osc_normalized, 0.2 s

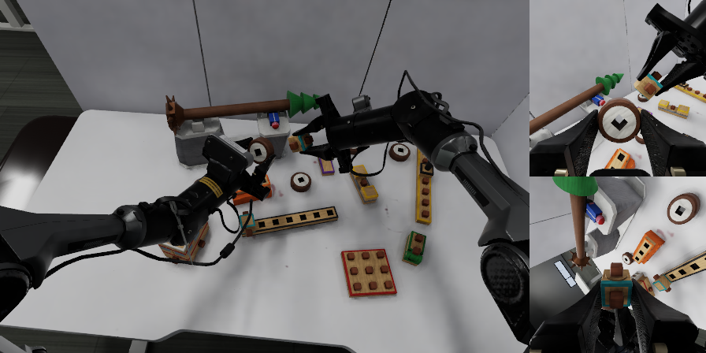R 445 -39 211, 25 74 -62, -54 -42 -72, 31. L 413 46 203, 85 -49 -20, -52 -84 -15, 51. Camera 13 -10 697, 57 6 -82, 11 -99 0

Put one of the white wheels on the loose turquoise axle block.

[0.000, 0.000, 0.000, 0.000, 0.000, 0.000, 1.00, -0.065, -0.085, 0.056, -0.068, -0.070, -0.055, 0.81]
